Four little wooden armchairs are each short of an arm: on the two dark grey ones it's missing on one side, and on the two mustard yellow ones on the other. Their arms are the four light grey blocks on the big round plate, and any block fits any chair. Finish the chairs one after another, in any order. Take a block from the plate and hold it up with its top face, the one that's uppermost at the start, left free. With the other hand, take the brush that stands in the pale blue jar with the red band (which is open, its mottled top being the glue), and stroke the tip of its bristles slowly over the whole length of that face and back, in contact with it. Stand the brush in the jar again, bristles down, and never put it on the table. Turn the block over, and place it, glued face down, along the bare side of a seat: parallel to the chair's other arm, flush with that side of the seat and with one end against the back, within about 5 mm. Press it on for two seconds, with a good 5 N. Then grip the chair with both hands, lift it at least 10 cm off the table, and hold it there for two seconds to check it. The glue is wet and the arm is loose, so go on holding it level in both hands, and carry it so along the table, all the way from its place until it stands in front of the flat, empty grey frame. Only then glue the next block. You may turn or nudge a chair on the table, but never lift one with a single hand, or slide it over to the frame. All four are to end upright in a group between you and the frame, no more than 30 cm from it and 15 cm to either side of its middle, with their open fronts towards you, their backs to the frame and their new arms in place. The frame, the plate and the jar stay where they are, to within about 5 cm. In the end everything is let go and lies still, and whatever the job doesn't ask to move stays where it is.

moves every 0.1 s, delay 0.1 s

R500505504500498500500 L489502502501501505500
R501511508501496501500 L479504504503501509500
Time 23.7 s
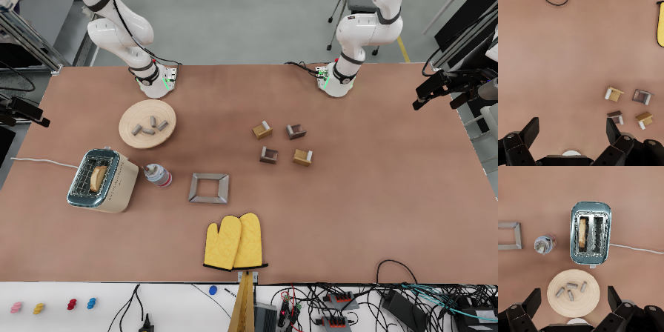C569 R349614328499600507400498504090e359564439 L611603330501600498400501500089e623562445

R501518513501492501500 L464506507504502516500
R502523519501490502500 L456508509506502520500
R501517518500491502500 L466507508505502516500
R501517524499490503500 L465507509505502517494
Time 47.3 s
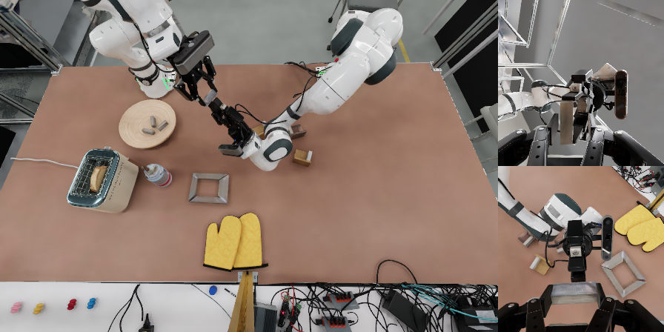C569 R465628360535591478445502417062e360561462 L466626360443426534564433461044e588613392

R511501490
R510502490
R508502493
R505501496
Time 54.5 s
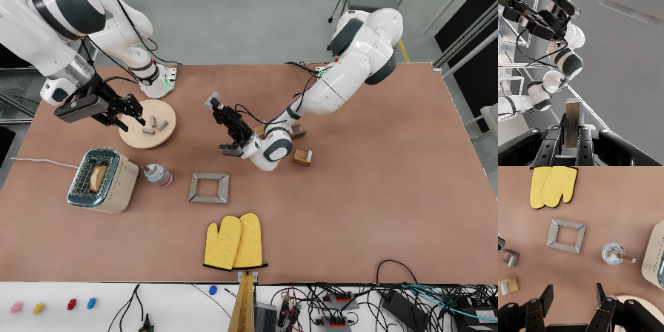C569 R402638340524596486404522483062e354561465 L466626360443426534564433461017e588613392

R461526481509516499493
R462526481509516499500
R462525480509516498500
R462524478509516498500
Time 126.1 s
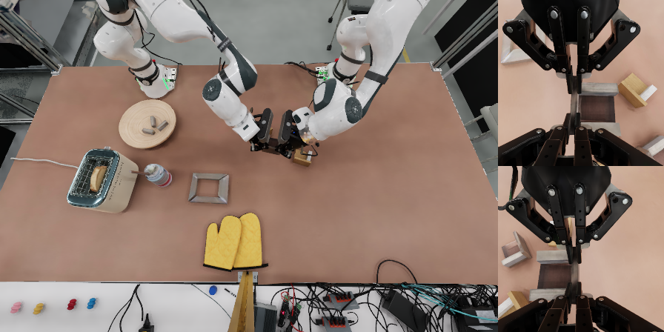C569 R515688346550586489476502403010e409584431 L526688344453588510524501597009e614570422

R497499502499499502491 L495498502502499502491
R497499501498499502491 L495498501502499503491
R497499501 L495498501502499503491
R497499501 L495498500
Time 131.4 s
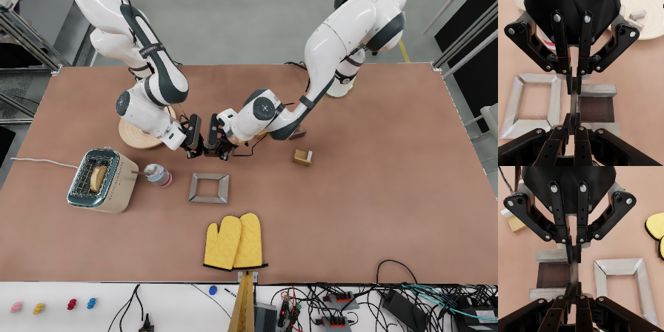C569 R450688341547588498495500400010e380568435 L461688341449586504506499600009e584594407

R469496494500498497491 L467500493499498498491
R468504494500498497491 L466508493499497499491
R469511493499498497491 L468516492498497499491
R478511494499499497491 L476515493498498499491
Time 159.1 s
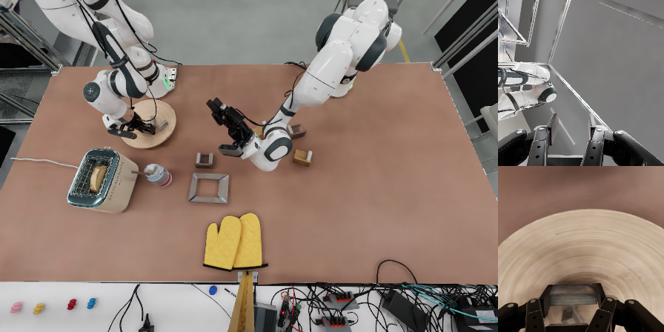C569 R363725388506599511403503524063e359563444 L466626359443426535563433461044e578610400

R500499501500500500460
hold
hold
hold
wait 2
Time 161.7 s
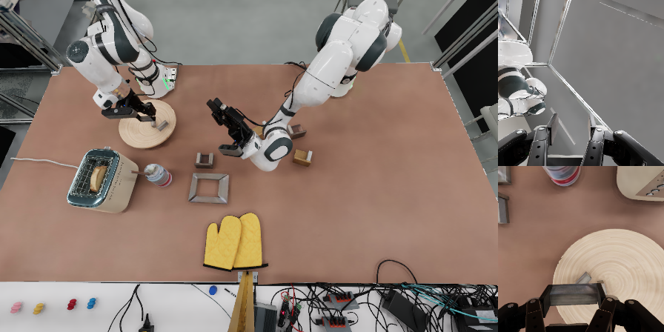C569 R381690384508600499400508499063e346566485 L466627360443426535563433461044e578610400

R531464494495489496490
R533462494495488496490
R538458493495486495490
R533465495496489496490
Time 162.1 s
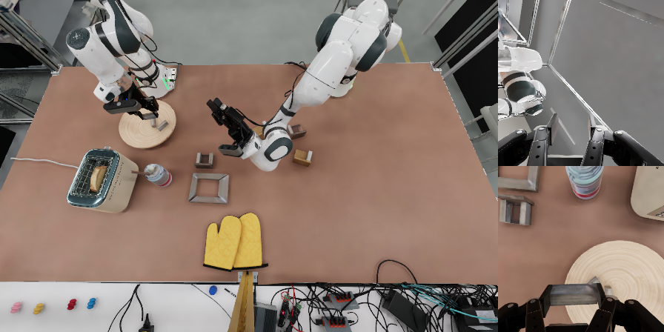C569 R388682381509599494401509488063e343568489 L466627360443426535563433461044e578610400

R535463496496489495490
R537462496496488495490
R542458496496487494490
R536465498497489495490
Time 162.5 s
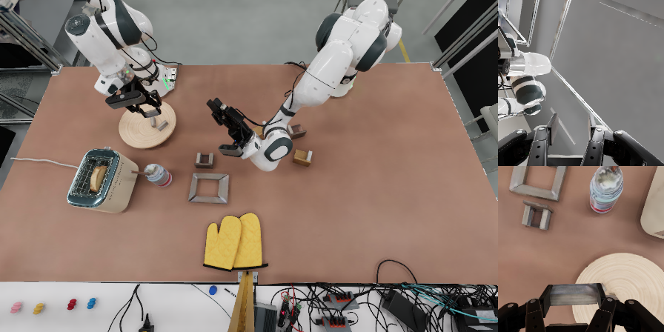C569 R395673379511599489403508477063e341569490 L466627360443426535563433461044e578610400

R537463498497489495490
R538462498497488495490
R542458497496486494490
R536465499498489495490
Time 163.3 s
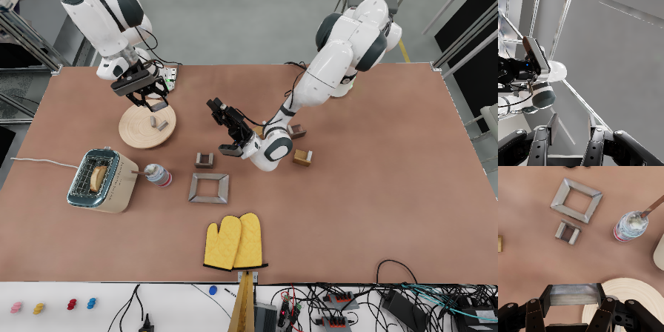C569 R410656375518596481410508457062e338569489 L466626360443426535563433461044e578610400

R538465500498488495490
R539464499498487495490
R544460498497485495490
R538468499499488496490
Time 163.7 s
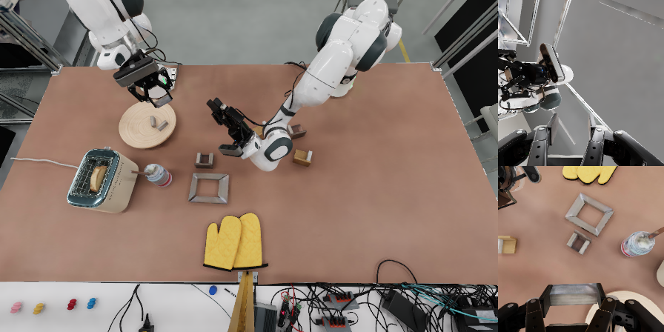C569 R418647373523595477415507447062e336569488 L466626360443426535563433461044e578610400

R540468498499488496490
R542468496498487497490
R547465494498485497490
R541473495499488497490
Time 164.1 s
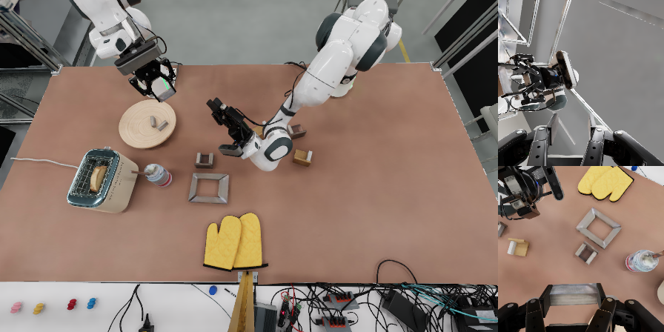C569 R425638372527593474421506439062e335569486 L466626360443426535563433461044e578610400

R543472494499488497490
R545471494499487497490
R549466493498485497490
R543472494499487497490
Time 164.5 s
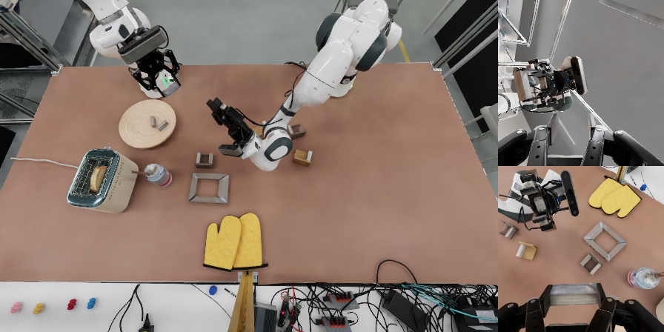C569 R433630371531591472428503431062e336568483 L466626360443426535563433461044e578610400

R545472494499487497490
R547472493499486497490
R552468492498485497490
R545475493499488497490
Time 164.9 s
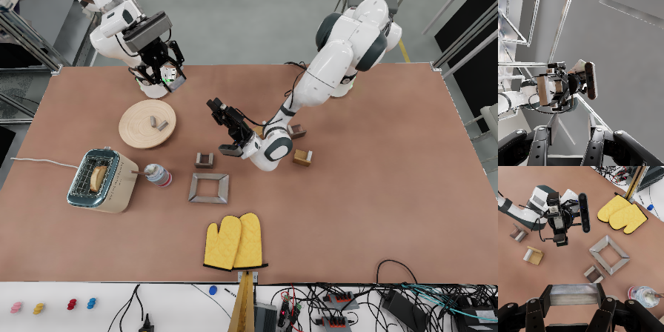C569 R441622369536589470436500423062e338566479 L466626360443426535563433461044e578610400

R547486490500489497490
R547496489501490498490
R548501487501491497490
R547503487501492497490
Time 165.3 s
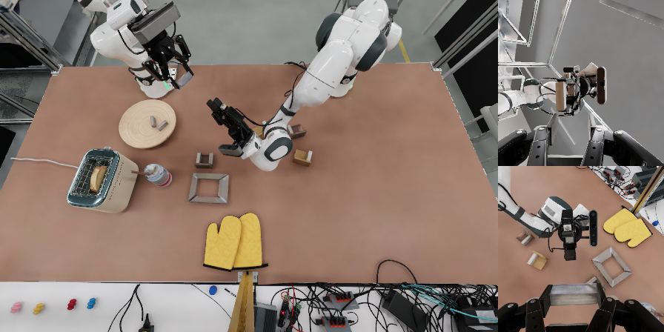C569 R448617367538587470443498418062e341565475 L466626360443426535563433461044e578610400

R540502489501493497490
R534503491502495497490
R530504493502496497490
R527504495503496497490
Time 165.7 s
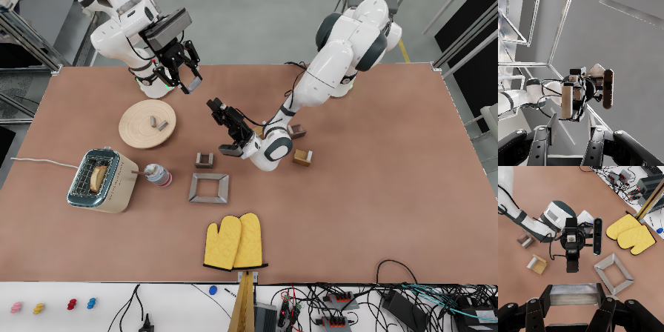C569 R455619364539587471445496416062e346563470 L466626360443426535563433461044e578610400

R527505495503496497490
R526505495503496497490
R527505495502497497490
R527505495502497497490
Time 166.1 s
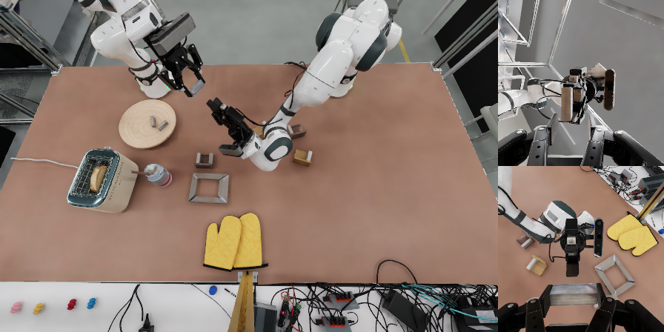C569 R456621363540587471446497416062e347562469 L466626360443426535563433461044e578610400

R525504496502497497490
R523502498503497497490
R521500499503497497490
R521499499503497497490
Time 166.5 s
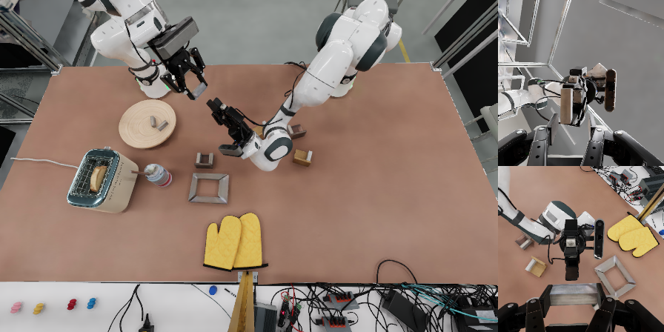C569 R458623362540587471446496416062e349562467 L466626360443426535563433461044e578610400

R521498499503497497490
R520498499503497497490
R518499498502497498490
R513500498
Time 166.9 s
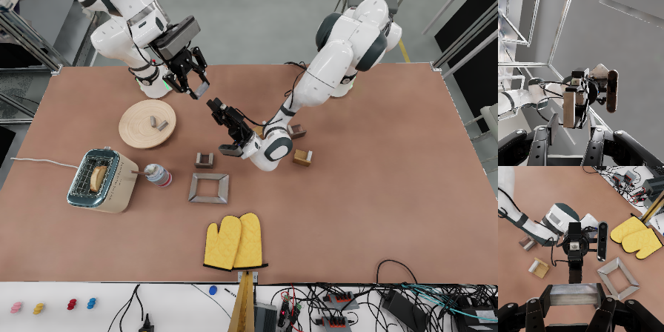C569 R460622362542587473447499415062e350562466 L466626360443426535563433461044e578610400

R507500498
R502500500
R499499501
R497498503
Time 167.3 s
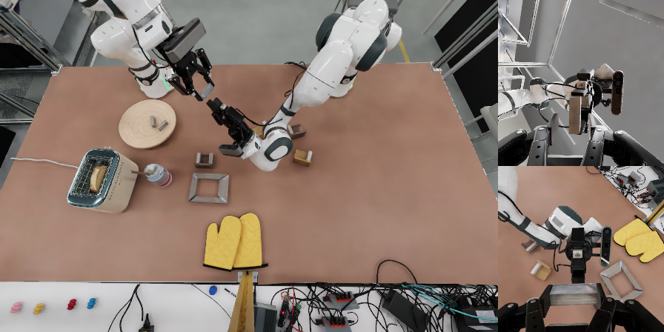C569 R464623361542587474448500414062e353561464 L466626360443426535563433461044e578610400

R497499503
R497499503
R497499503
R497499503
R497499503
R497499503
R497499503
R497500503
R497501503
R497502503
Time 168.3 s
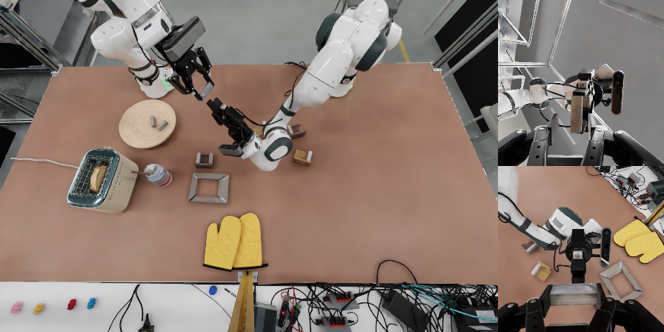C569 R464622361543586474448500414062e352562464 L466626360443426535563433461044e578610400

R497503502
R498502502
hold
hold
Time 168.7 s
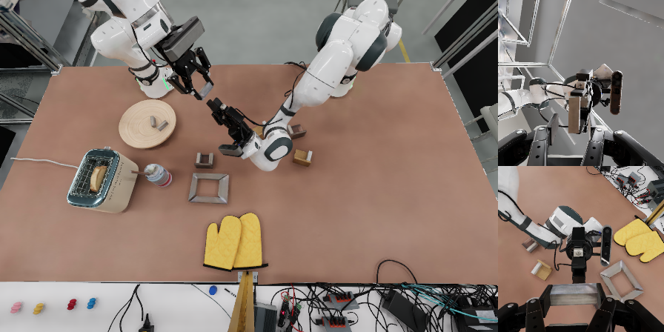C569 R463623361543587474448500414062e352562465 L466626360443426535563433461044e578610400

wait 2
R503504496
R507509494500502500490
R509512491
R512514489
R514514487499503499490
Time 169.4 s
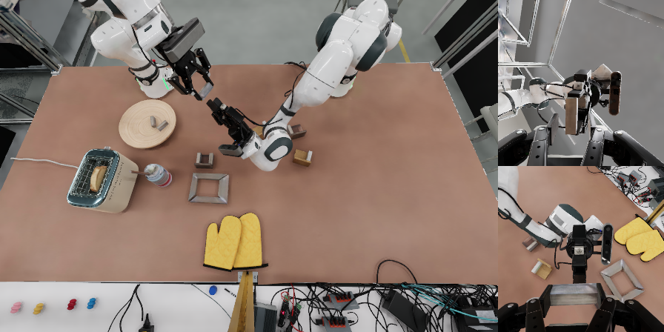C569 R463624362542587474448500414062e352562465 L466626360443426535563433461044e578610400

R514512487499503499490
R514511487500503499490
R514511487500503499490
R514510486500503498490
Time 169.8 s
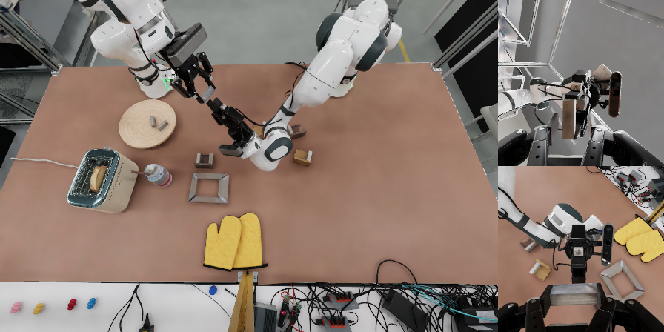C569 R464626361542587474448499414062e353561464 L466626360443426535563433461044e578610400

R515511486500503498490
R514510487500503499490
R512508489500503499490
R511506490
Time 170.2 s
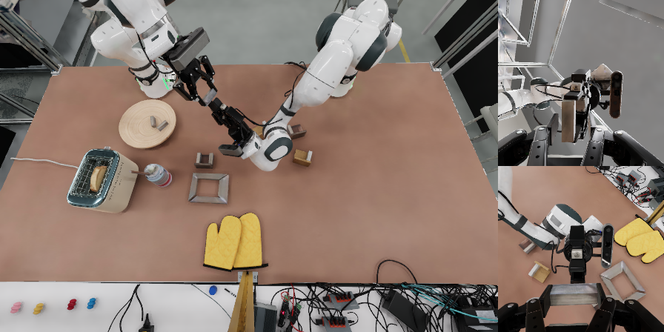C569 R465628360543586473448500415062e354561463 L466626360443426535563433461044e578610400

R510504491
R510503491
R510504491
R509504492
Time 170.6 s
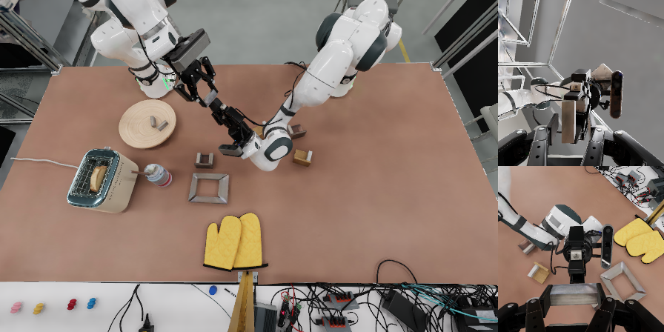C569 R466629359543586473447500415062e355561462 L466626360443426535563433461044e578610400

R508503493
R505500495
R503497497
R501496498
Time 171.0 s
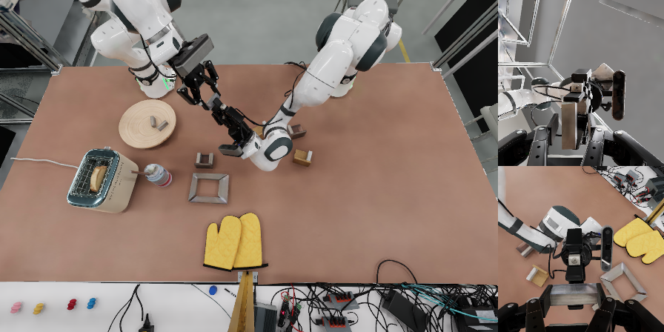C569 R468630357543586472445500416062e357561461 L466626360443426535563433461044e578610400

R500497500
R499499501
R498500502
R498501502
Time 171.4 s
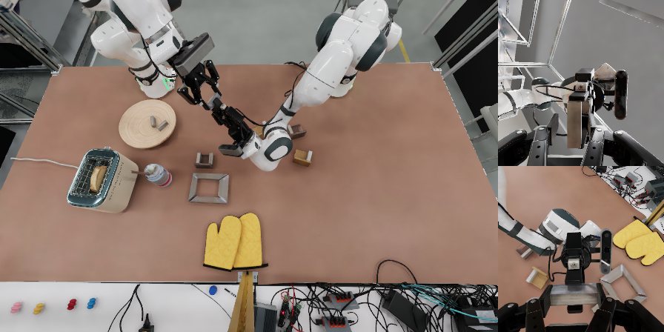C569 R468629357543586472445500416062e357561460 L466626360443426535563433461044e578610400

R498501502
R498501502
R498500502
R498500501
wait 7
L500500500500500501460
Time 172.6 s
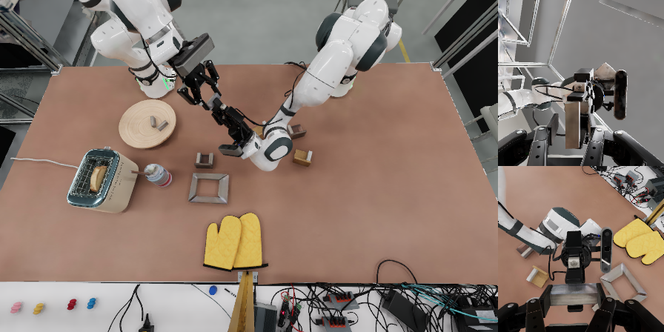C569 R468630357543586472445500416062e357561460 L466626360443426535563433461044e578610400

L500500500500500501460
L500500500500500501460
L500500500500500500472
L500500499500500500482
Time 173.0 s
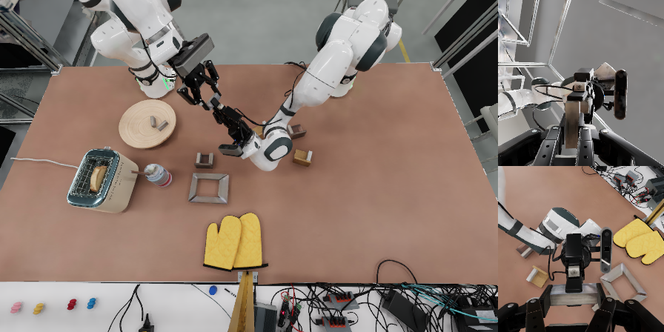C569 R468630357543586472445500416062e357561460 L466626360443426535563433461018e578610400

L500500499500500500482
L500500499500500500482
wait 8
R499499501500500500520
R500499501500500500520
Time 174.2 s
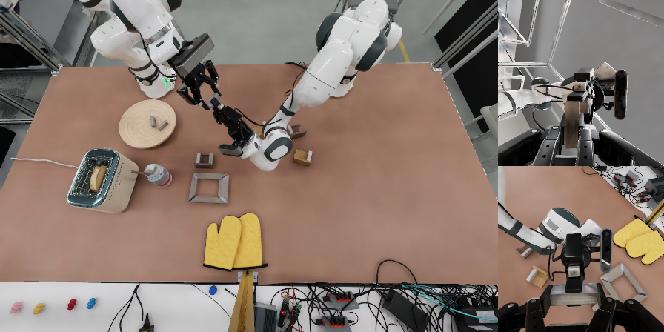C569 R468630357543586472445500416062e357561461 L466626360443426535563433461018e578610400

R500499501500500500520
R500500501500500500514
hold
R501504499 L499500502
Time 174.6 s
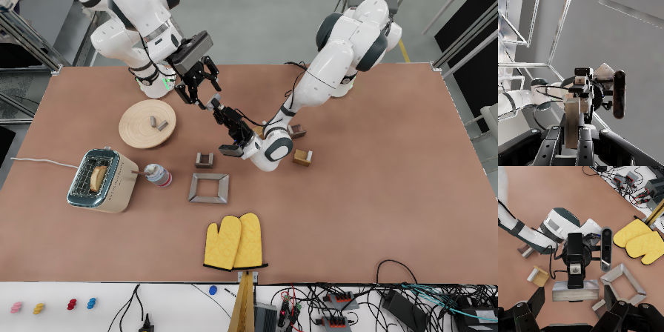C569 R468628358543586472445500416082e357561461 L466626359443426535563433461018e578610400

R501505499 L499500502
R502504499 L499500502
R502502498 L499500502
R502501498 L499500502
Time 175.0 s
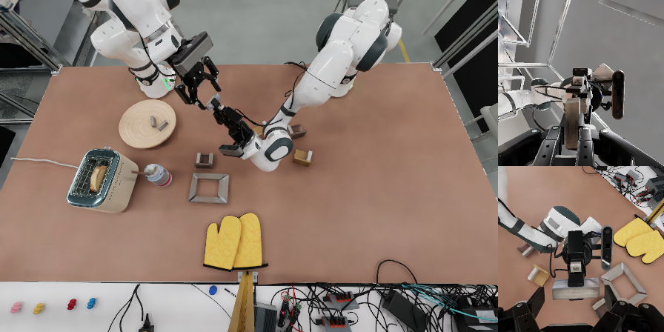C569 R467629358543586473445500416082e356561461 L467626359443426535563433461018e578610400

R502500497 L499500502
R497490501 L499500502
R492479504
R478465506501500500500
R463454507502500501500
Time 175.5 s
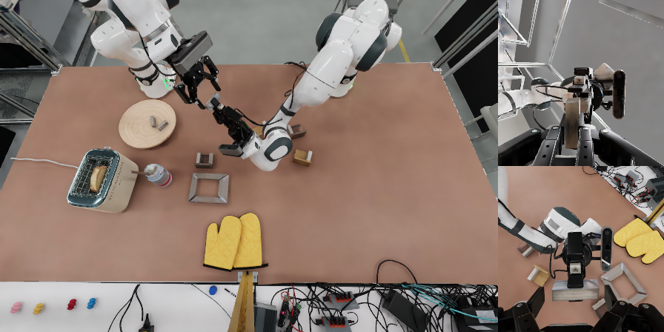C569 R467628358543586473446501416082e355561462 L466626360443426535563433461018e578610400

R454465498504499503495
R450481489505499504495
R452498481506499505495
R457510476506499505500
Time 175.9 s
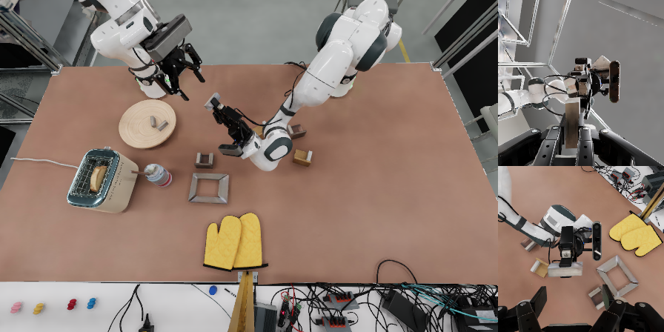C569 R454619358541588476445503416078e350562465 L466626360443426535563433461018e578610400

R462515474507499505500
R465516473507499505500
R478511478506499504500
R479512475506499504492
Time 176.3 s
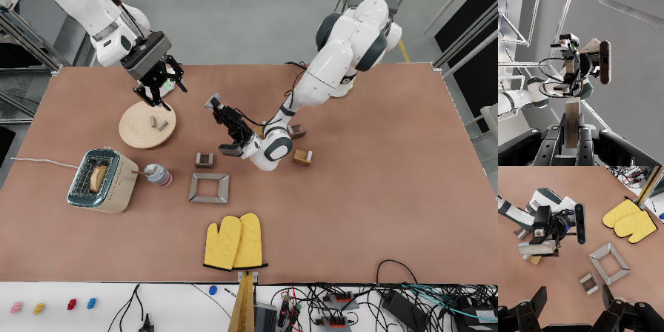C569 R441623352537591481445505416077e349562464 L466626360443426535563433461018e578610400

R478513473506498504492
R472515470507498505493
R478511474506499504500
R477511473506499504500
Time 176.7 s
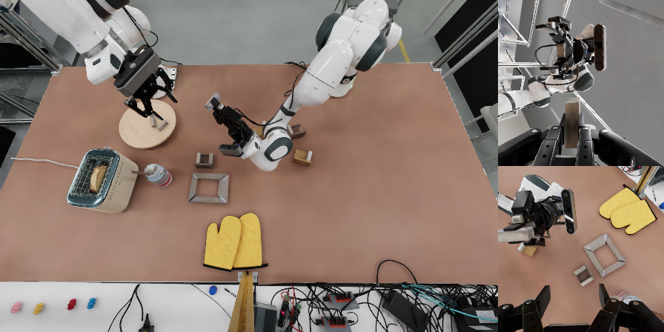C569 R432628347534593487446508416069e351562461 L466626360443426535563433461018e578610400

R476512473506499504500
R471515470507499505500
R478511474506499504500
R476512473506499504492
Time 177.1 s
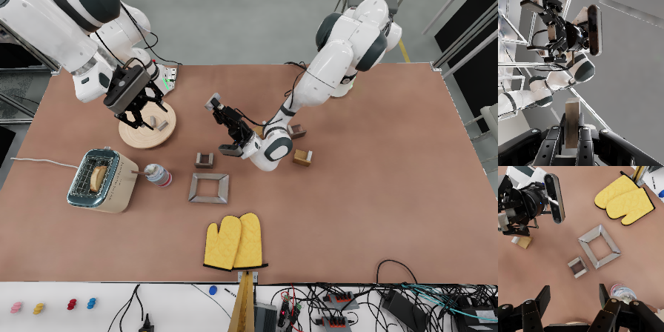C569 R424632341531595492446510416070e354561456 L466626360443426535563433461018e578610400

R474513472507499505492
R469516469507499505493
R477512473506500504500
R476513472506500505500
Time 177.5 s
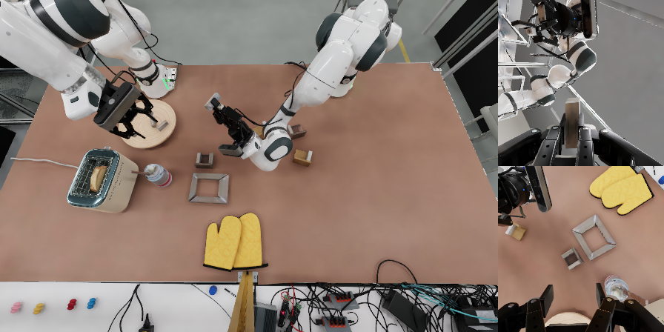C569 R415636336528596497446513417062e358562451 L466626360443426535563433461018e578610400

R474514472507499505500
R469515469507499505500
R475512473506499504500
R474513471506499505492
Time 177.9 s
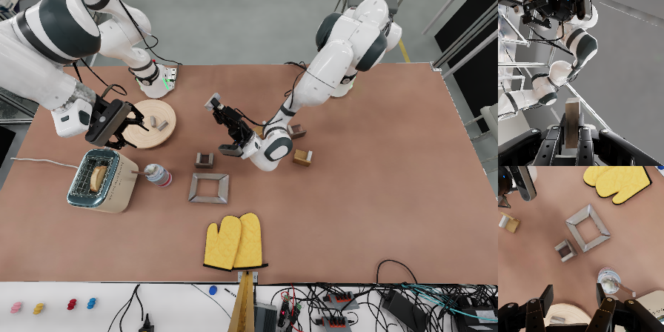C569 R407640330525597503446516417062e362563444 L466626360443426535563433461018e578610400

R473514471506499505492
R468516468507499506493
R475512473506500505500
R473514471506500505500
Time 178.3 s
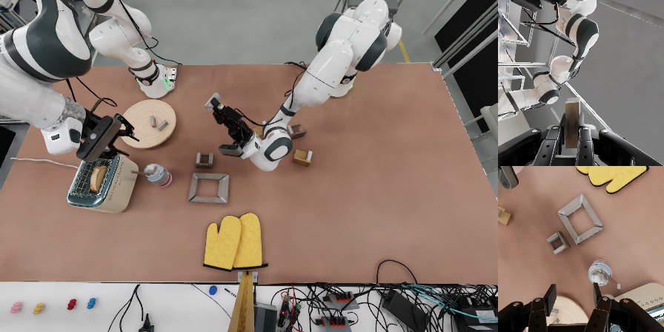C569 R398645325521597508446519418054e367565437 L466626360443426535563433461018e578610400

R472516470506499505500
R467518469507499505500
R474514474506499505500
R478520477505499505494
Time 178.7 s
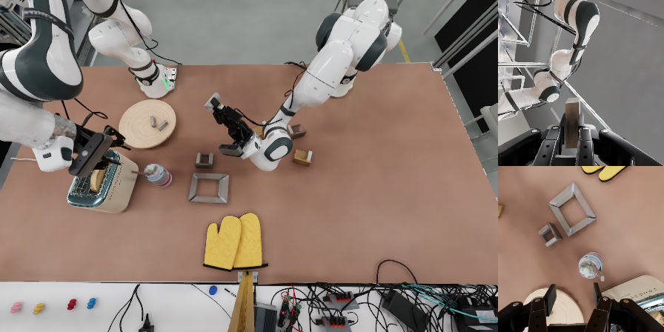C569 R390649319518597514446521419055e371569428 L466626360443426535563433461018e578610400

R484523480504499504494
R486525484504499504494
R486523486504500503500
R489517488503500502500
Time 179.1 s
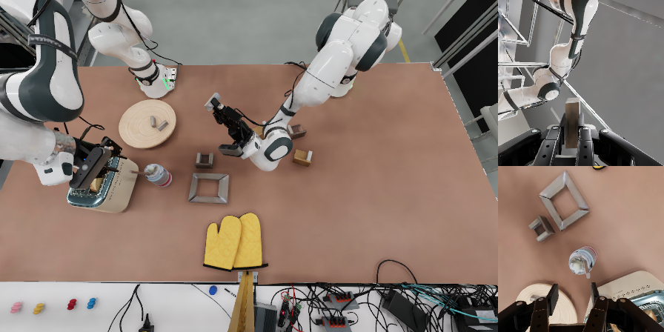C569 R385656315515597517446523419049e373573421 L466626360443426535563433461018e578610400

R493514491
R497511493
R499510495
R500510495
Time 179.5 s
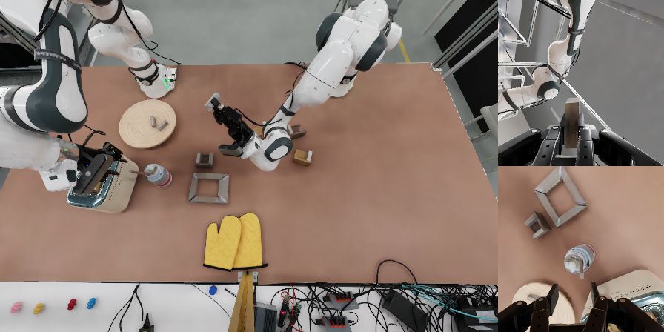C569 R383661314514597519445524420049e374575418 L466626360443426535563433461018e578610400

R500512496
R500513496
R501514497
R501512497
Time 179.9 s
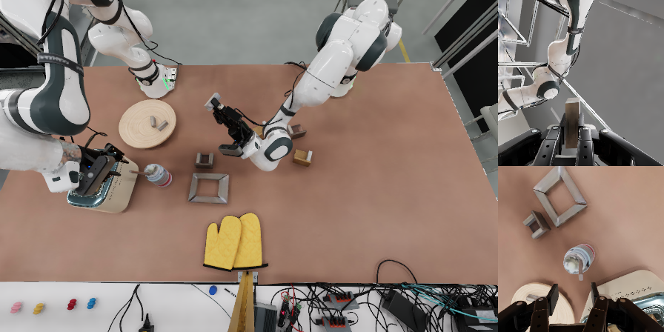C569 R383662314514597520445524420049e375575418 L466626360443426535563433461018e578610400

R501510497
R501507497
R502505497
R502505497
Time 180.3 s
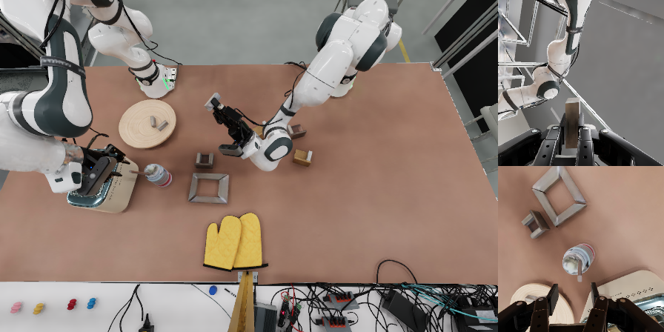C569 R383664314514597520445524420049e375575418 L466626360443426535563433461018e578610400

R502505497
R501505497
R500504498
R499502499
hold
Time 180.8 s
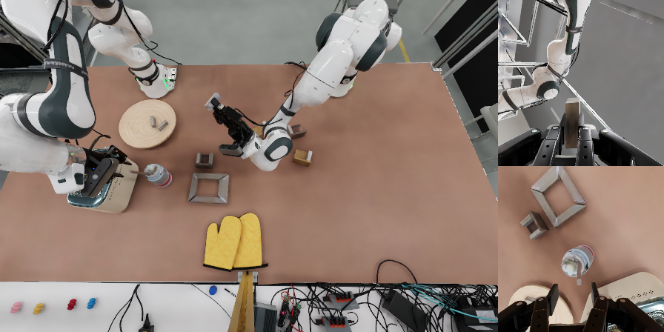C569 R383665314514597520446524420049e375576417 L466626360443426535563433461018e578610400

R498498499
R499498499
hold
hold
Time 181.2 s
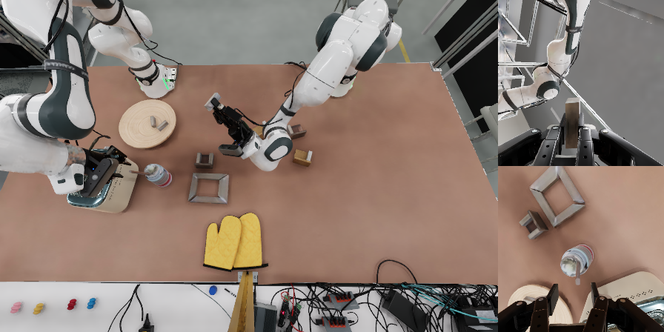C569 R383666314514597519445524420049e376576417 L466626360443426535563433461018e578610400

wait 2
R501508500501498500500
R502517501501496500500
R503526503501496500500
R504533504501497500500
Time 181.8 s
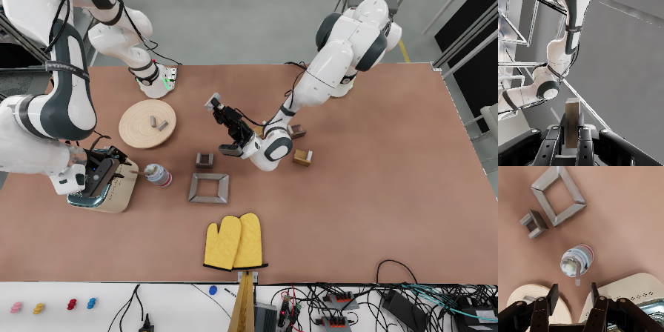C569 R383667314513597520447524419049e376576417 L466626360443426535563433461018e578610400

R504528504
R504526506500499500494
R504522506500500500494
R504519507500500499495
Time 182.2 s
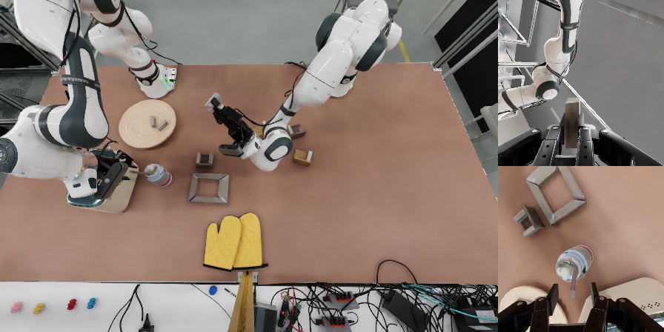C569 R384675314512597521448524418046e378578415 L466626360443426535563433461018e578610400

R504515507
R503514506
R503513505
R503513505
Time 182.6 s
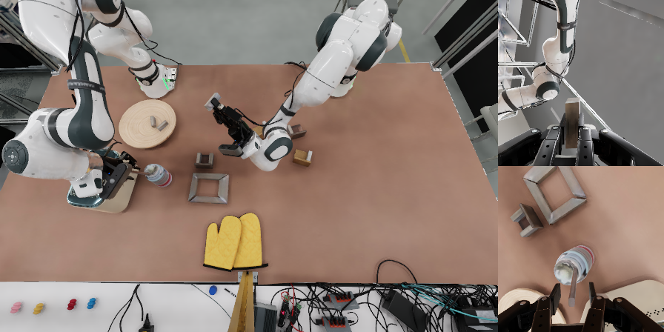C569 R384679315512597521448524418043e378578415 L466626360443426535563433461018e578610400

R503513505
R503513505
R504512505
R503510505500500500491
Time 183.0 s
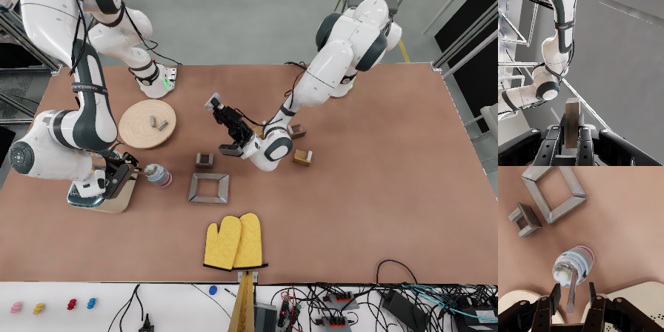C569 R385682316513597521448524418043e379578415 L466626360443426535563433461018e578610400

R503507504500500500491
R503505503500500500492
R502504503
R502504503
